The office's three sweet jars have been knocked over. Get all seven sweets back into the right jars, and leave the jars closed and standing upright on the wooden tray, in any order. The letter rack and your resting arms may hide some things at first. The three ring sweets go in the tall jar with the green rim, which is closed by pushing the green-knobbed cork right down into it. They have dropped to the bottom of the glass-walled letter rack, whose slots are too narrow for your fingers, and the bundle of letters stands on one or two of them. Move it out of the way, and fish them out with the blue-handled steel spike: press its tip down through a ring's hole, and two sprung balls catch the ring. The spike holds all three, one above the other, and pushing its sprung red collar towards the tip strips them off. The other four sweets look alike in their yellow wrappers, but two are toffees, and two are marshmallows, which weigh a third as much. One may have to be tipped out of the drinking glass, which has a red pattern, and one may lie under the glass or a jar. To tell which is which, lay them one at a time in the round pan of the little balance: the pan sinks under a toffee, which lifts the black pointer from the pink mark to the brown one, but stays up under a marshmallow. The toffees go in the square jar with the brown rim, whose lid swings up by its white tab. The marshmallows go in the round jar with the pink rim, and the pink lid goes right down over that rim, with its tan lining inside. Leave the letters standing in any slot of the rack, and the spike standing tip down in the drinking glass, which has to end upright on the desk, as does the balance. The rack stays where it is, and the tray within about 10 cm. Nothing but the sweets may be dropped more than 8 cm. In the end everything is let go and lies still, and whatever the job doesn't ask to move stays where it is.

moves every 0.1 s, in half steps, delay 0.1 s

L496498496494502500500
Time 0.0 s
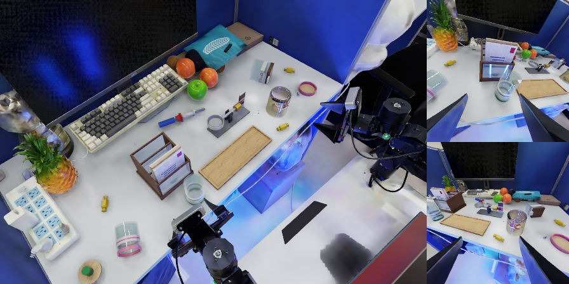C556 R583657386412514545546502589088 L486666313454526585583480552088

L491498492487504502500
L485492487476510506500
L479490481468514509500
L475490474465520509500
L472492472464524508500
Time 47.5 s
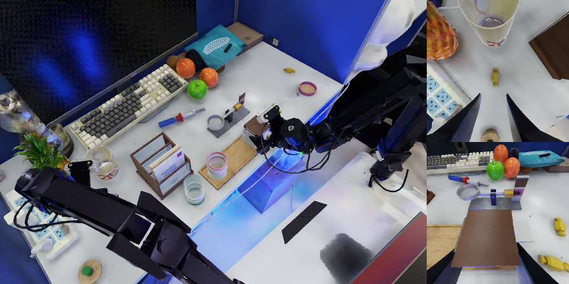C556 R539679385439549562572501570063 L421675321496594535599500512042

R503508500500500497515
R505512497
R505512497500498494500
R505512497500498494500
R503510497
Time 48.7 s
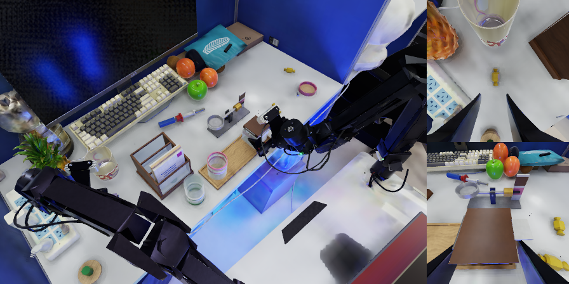C556 R539680385440550562571499570079 L421675321496594535599500512042

R530474473497500500500
R543466466494502500500
R541470478484498499500
R536478492476494497500
R529486504467488495500
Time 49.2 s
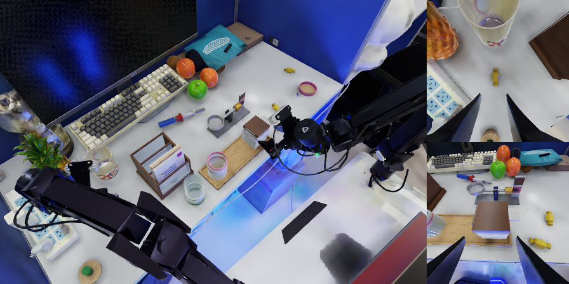C556 R546673378437553557569503573079 L421675321496594535599500512042

R525490509460484494500
R519490509460480494500
R516488506459480495500
R517488505460478494460
R519486506459478495460
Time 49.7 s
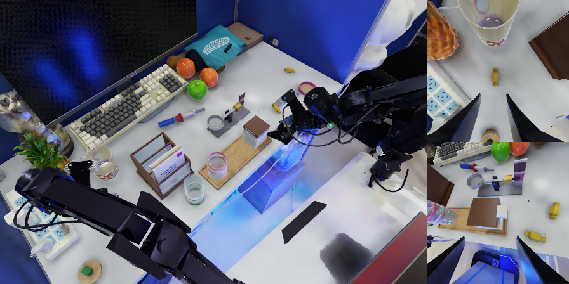C556 R552670382435569530561524576072 L421675321496594535599500512042

R519486503459478495460
R520484502459478495460
R520486502459476495467
R520486502459476495484
R521484500459478495500
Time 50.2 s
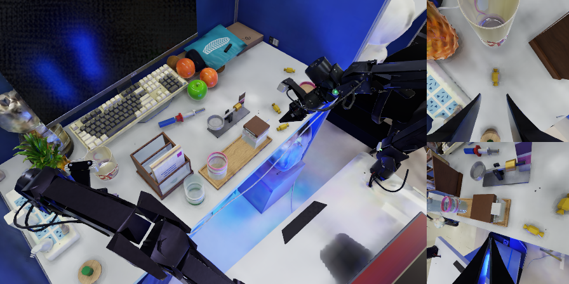C556 R556666386436576497551546572000 L421675321496594535599500512042

R520482499457478497500
R523482499457478497500
R523480499457478497500
R521480497456478498500
R521480497455478500500
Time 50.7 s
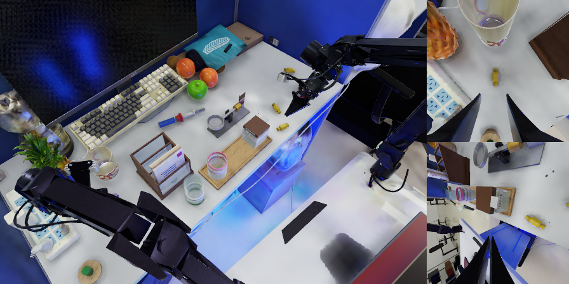C556 R561662389442573464544566561000 L421675321496594535599500512042

R503498503456484504500
R485516508461492508500
R468528512471498512500
R464526513480504514500
R467522513485506514500
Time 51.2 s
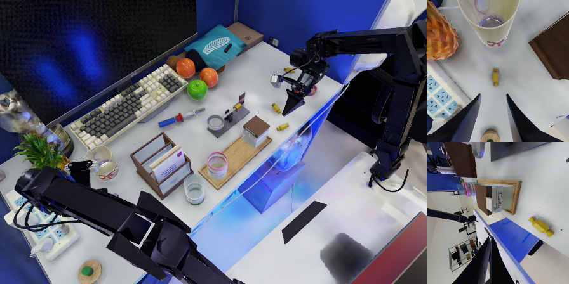C556 R559667392444559441538581544000 L421675321496594535599500512042

R471516512488506511500
R476512508488506508500
R482504505491504508500
R483502504492504506500
R486502504492504506500
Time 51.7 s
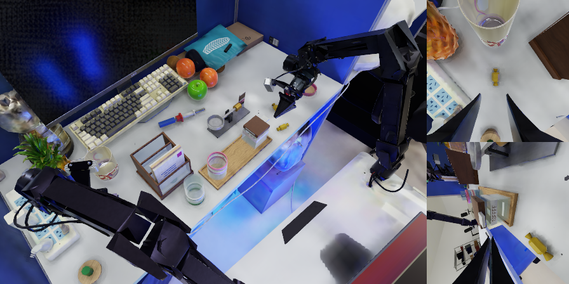C556 R554673395439552440535585539000 L421675321496594535599500512042

R486502504490504505500
R486502504490504505500
R486502504490504505500
R487502502492504503500
R490498499492502503500
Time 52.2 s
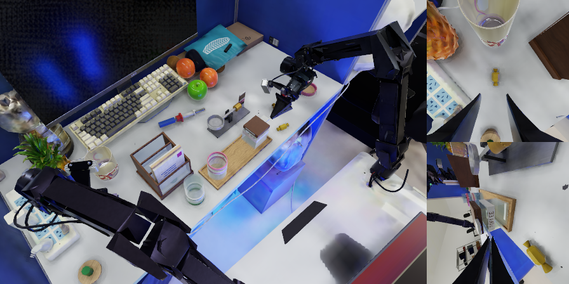C556 R552675396437550440534587536000 L421675321496594535599500512042

R493494499495502503500
R497492497495502503500
R497490497495502503500
R498490496493502502500
R498490496493502502500
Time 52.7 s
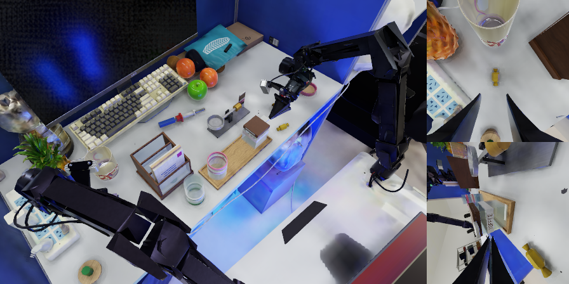C556 R551676396437549440533587536000 L421675321496594535599500512042

R500494497
R499496499
hold
hold
hold
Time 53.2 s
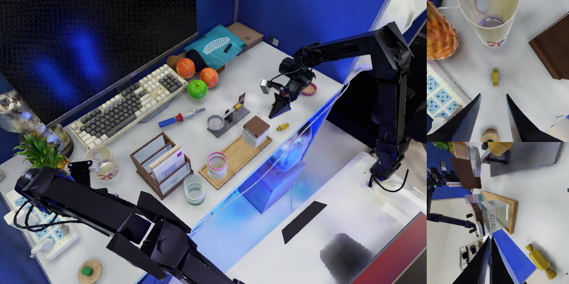C556 R551675396436547439533588533000 L421675321496594535599500512042

R493504493
R485508487
R475514480
R471514479
R476504484
R482492490
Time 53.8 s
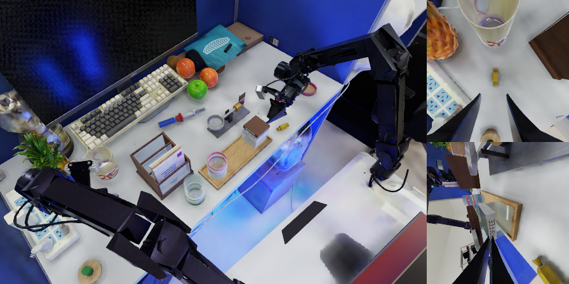C556 R546678392437547438534588532000 L421675321496594535599500512042

R491480495500502506500
R497472500496502507500
R499468501495500509500
R499466499493500510500
R497466497495500512500
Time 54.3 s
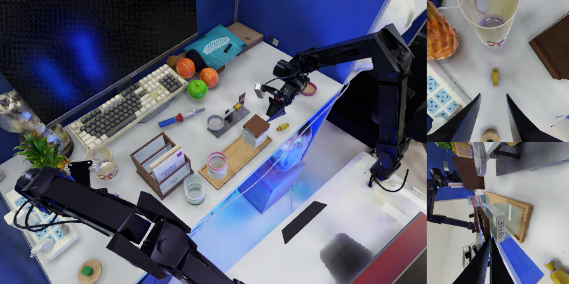C556 R545674391435543438532590530000 L421675321496594535599500512042

R496466496495500512500
R496468496495498509500
R496470496495498509500
R494478495495500512500
R494484495495500512500
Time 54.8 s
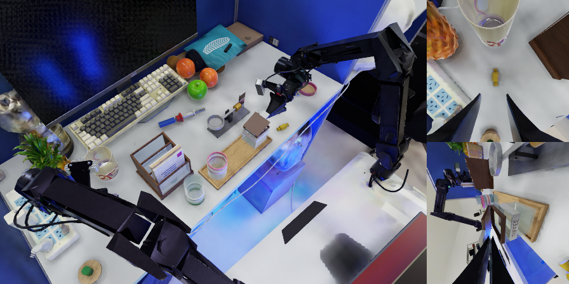C556 R544668390433536435527593525000 L421675321496594535599500512042

R493488496493500510514
R493490496493500510508
R494494495493500510516
R493496493493500510511
R491498492492500509520
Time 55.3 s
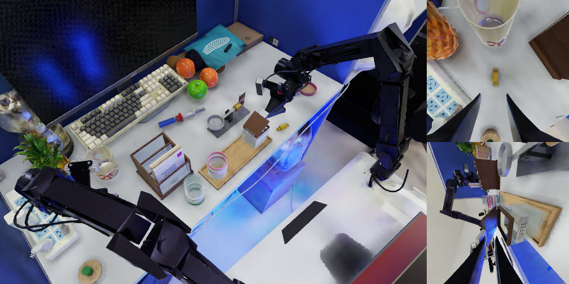C556 R543666389430529434520596520015 L421675321496594535599500512042

R490498491492500509515
R488498489495500506515
R488498489497498506508
R487494491507498495517
R490492491515500486514
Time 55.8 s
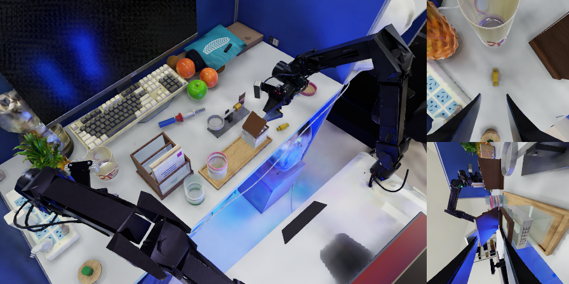C556 R541666387430524433517597516042 L421675321496594535599500512042

R490494493523500480513
R490496496523502480506
R491500495522502479512
R491500495522502479510
R491502495522500479511
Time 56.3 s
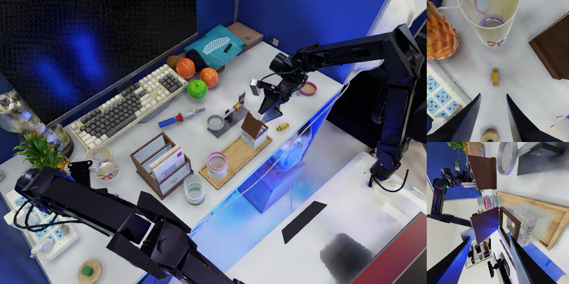C556 R539664385434542437530591529063 L421675321496594535599500512042

R491504495522500479506
R493504496520502480512
R494504497522502482509
R496504502515502489513
R497502503508502494509
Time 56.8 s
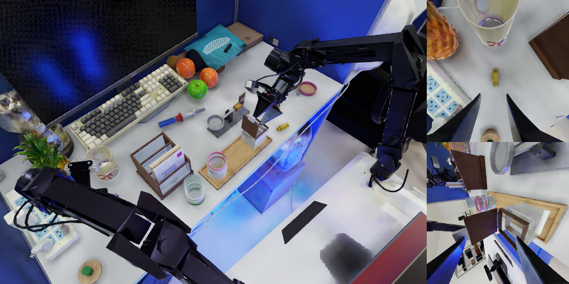C556 R537664383442559444542581541080 L421675321496594535599500512042

R500502506505502497505
R499502504
R499502504
R499500504
R499500504
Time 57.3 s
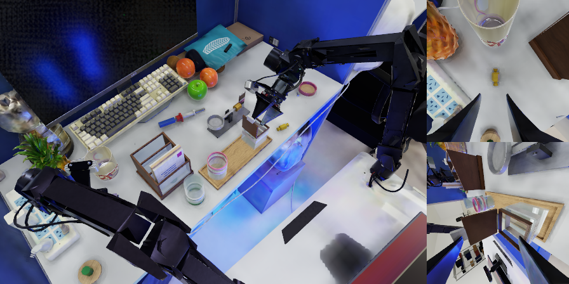C556 R537664383443561445544579542086 L421675321496594535599500512042

hold
hold
hold
hold
hold
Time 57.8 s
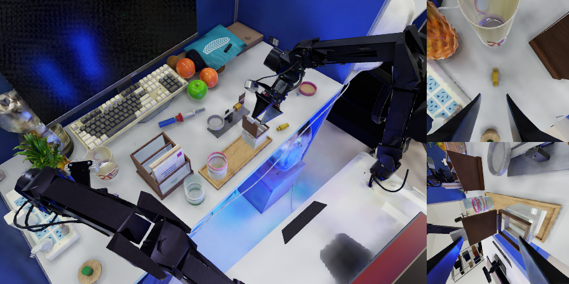C556 R537664383443562446544579543086 L421675321496594535599500512042

hold
L500516506
L501534511
L500546518500498500500
L497548519500496500500
L495542514
L495534512
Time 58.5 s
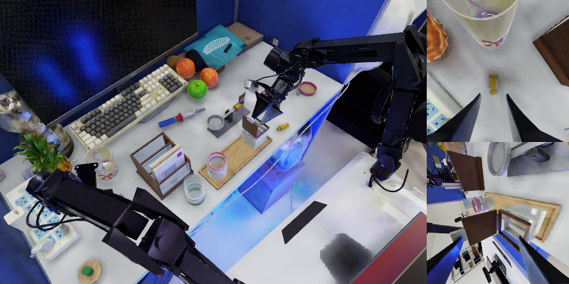C556 R537664383443562446544579543086 L421683324497593535599499512042

L495528509
L495524509
L495520506499496501500
L497514503
L497514503
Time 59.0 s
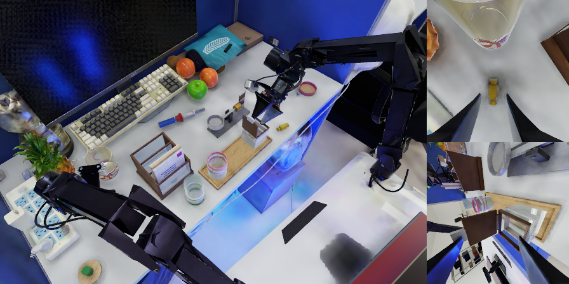C556 R537664383443562446544579543086 L421688326496593536599499513042

L496516504
L497518506
L499516504
L499510501
L499506499
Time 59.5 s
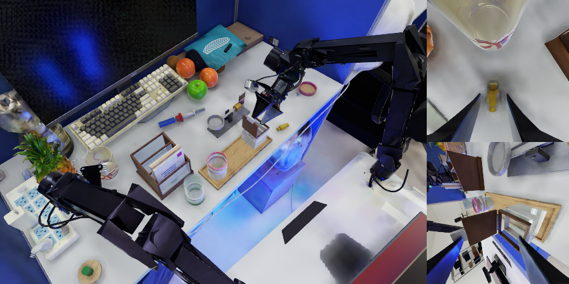C556 R537664383443562446544579543086 L421690327496593536599500513042

L499506499497500500467
L499504499497500500467
L499504499497500500480
L499504499499500499489
L499502499500500500489
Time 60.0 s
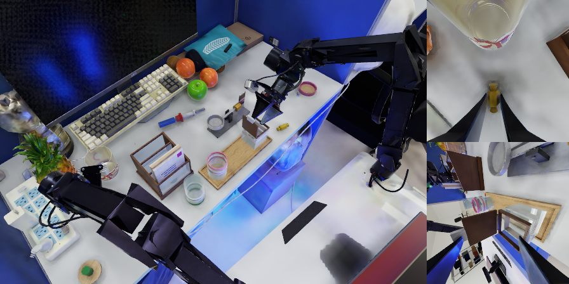C556 R537664383443562446544579543086 L420691327496594535599500513021

L499502499500500500489
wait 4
R506492505 L500492500
R512484511 L500482500
R526478528503498497500 L507454504
R538478542507496495500 L515430511500502500490
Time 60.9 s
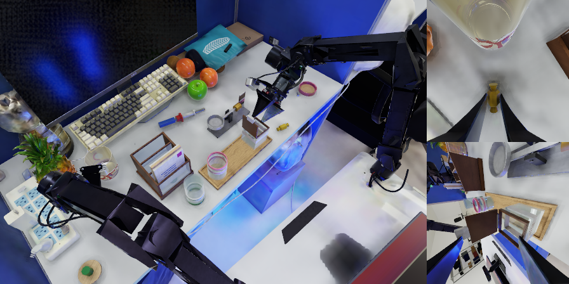C556 R538662385442562447544578544086 L420690327496594534599499514021

R544494553514494491500 L527416521501506501490
R544512553516492488500 L533416527501508501490
R540516549516492488500 L537426525500508500490
R537516549516492488500 L538428523500508500490
R536518553518492486500 L540426525501508499490
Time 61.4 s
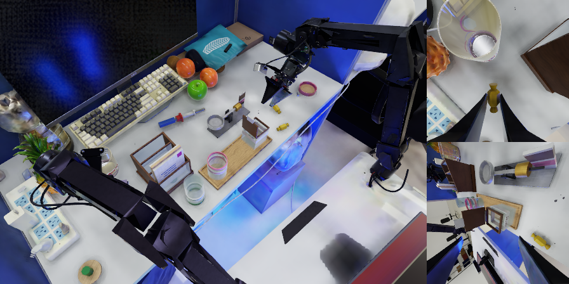C556 R546660399448572454546569556086 L425674332497594535600500508021

R537520555518490486500 L540424525501508499490
R527516532511494491500 L529446515
R527514532511494491500 L532448518500506500490
R529516545515492489500 L538442523500508500490
R534518555518492486500 L546434530503510500490
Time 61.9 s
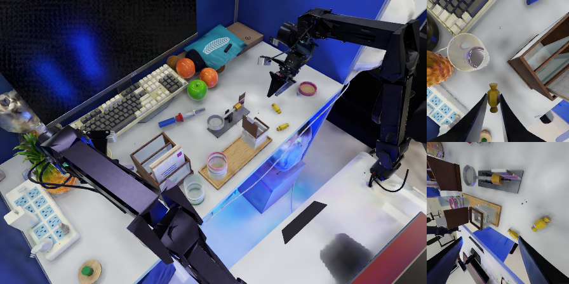C556 R553662410455581462547557567086 L432662337499594535600500502021

R538520556519492485460 L553446534501512499490
R538520556519492488460 L559458539501512499490
R535518550518492489467 L560468541501512499490
R534518549516494488486 L560478541500514500490
R532516548516494488495 L559482542501514501490
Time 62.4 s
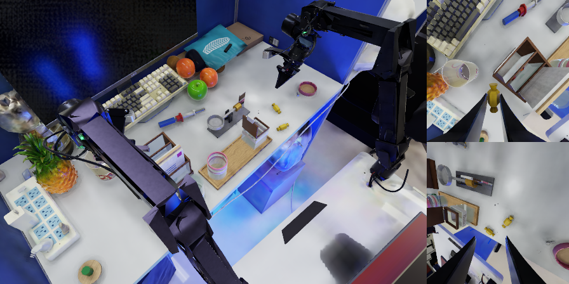C556 R560664424464590475547541578043 L444653347503594535600500492021

R533518551516494488500 L563486546504514501490
R523514531509496492500 L541488529504508501490
R522514533509494492500 L540486530504508501490
R523514540514494491500 L549486538503512503490
R530518548516494488500 L564486549503516503490
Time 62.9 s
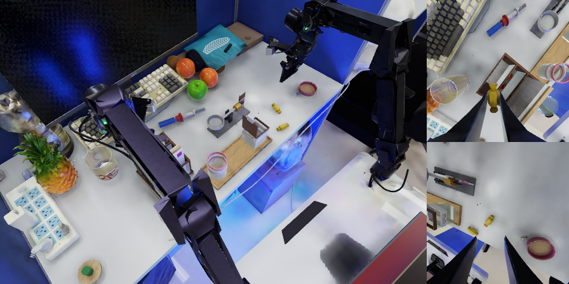C556 R566666435470594485545528585040 L455653356506594535598501482021

R522514533509496492500 L543490533503510500490
R519514533509496492500 L537494531501508499490
R522514538512496492500 L546494539503510500490
R530516548515494489500 L565492547503516500490
R522512533509496492500 L544492532503510500490
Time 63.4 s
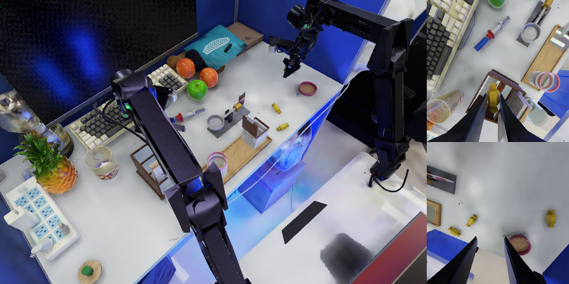C556 R571668444476597495543515589040 L467652366509593535596502471021

R519512530509496492500 L538492529500508500490
R520514537512496492500 L546492539500510500490
R525516547515496492500 L565494547500516500490
R520514531509498492500 L547494529501512499490
R517512532509496492500 L540498525501510499490
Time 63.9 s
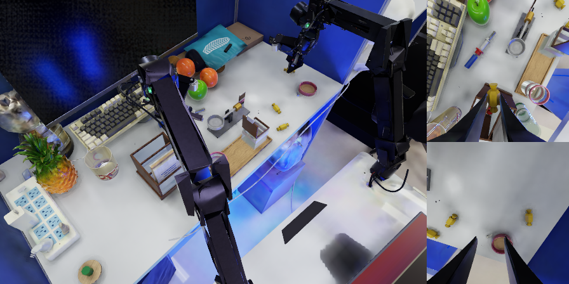C556 R576669453481598505540503591040 L479652376512593535592502461021

R520512537512496492500 L547500534503510500490
R524514543514496494500 L563506543500514500490
R526514542512496492500 L563516543501514499490
R522516538512496492500 L553528537500512500490
R520516537512496492500 L548532540503512500490
